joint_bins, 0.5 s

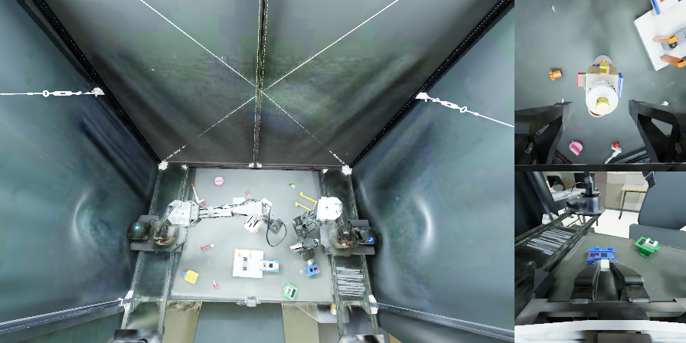R joints -15 27 53 -121 -78 7, -133 -292 46, -92 -28 -27, -29 96 2, 15. L joints 3 28 -40 3 103 36, 43 -3 248, 5 2 -100, -83 56 -3, 63. Camera -196 16 1252, 43 -2 -90, 1 -100 3

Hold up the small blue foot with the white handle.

127 60 123 128 124 134 0 123 126 95 130 156 144 213
